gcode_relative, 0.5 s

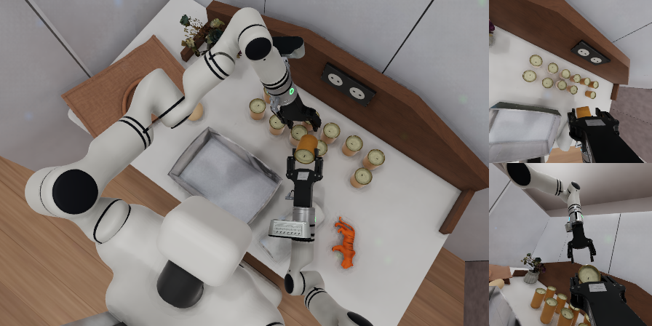R 388 -20 219, 83 53 19, 44 -82 37, 51. L 432 26 262, 10 -40 -91, 30 -86 41, 61. Camera 76 -66 1118, 22 17 -96, 59 -81 -1

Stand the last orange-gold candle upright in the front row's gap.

T1 G91 G1 X13.2 Y-36.8 Z-34.0 A-0.3 B19.3 C-6.9 S37.3
T2 G91 G1 X-29.4 Y35.3 Z-6.6 A4.3 B-4.5 C-19.4 S61.8
